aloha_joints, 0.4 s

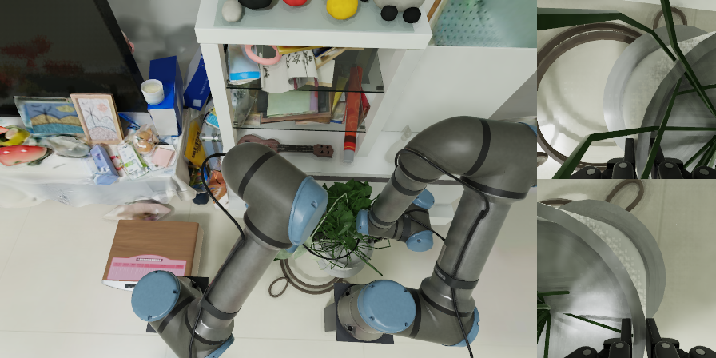R joints -98 -131 -144 -7 102 -14, 280 -391 252, -15 23 -96, 7 -97 -24, 15. L joints -129 -137 -123 -6 77 -43, 267 -193 254, -6 -24 -97, 7 -97 24, 15. Camera -87 2 1426, 47 2 -88, 4 -100 0
[-2.255, -2.391, -2.143, -0.099, 1.337, -0.757, 0.17, -1.706, -2.294, -2.505, -0.124, 1.788, -0.249, 0.17]

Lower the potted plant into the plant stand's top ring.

[-2.235, -2.379, -2.187, -0.071, 1.333, -0.735, 0.00, -1.663, -2.302, -2.532, -0.079, 1.800, -0.206, 0.00]
